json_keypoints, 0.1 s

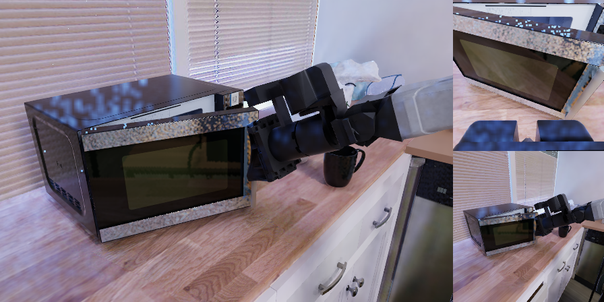R 490 35 172, 87 -5 -48, -4 -100 2, 0. Camera 156 475 470, 61 -68 -41, -74 -67 0
{"arm": {"points": [384.8, 40.2, 229.6, 490.2, 44.7, 171.5, 489.3, 24.7, 171.8]}}

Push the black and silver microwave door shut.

{"arm": {"points": [425.9, 47.6, 215.6, 535.7, 49.5, 166.1, 534.3, 29.5, 166.3]}}
